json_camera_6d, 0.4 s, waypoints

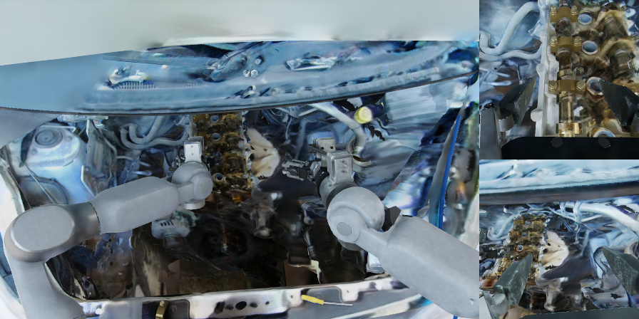R 156 -22 982, -17 -40 90, 98 -18 10, 88. L -119 -18 1253, -3 -26 97, 100 -5 1, 78. Camera 1960, -1 -50 -87
{"right": {"position": [0.156, -0.022, 0.982], "rotation": [-0.123, -0.898, -0.424, 0.979, -0.181, 0.099], "gripper": 0.088}, "left": {"position": [-0.119, -0.018, 1.253], "rotation": [-0.049, -0.964, -0.262, 0.998, -0.055, 0.013], "gripper": 0.078}}

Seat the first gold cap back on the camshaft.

{"right": {"position": [0.156, -0.022, 0.982], "rotation": [-0.123, -0.898, -0.424, 0.979, -0.181, 0.099], "gripper": 0.088}, "left": {"position": [-0.127, 0.054, 1.118], "rotation": [0.246, -0.927, -0.284, 0.935, 0.304, -0.184], "gripper": 0.078}}
